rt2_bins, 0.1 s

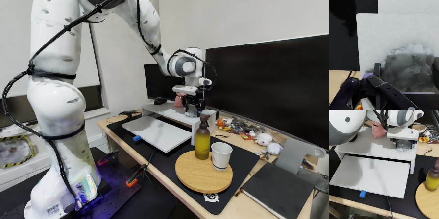R 555 -185 146, 2 2 -100, 18 98 2, 75. Camera -139 -500 449, 76 56 -33, 58 -81 -5

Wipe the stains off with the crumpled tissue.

0 128 141 128 128 128 128 152
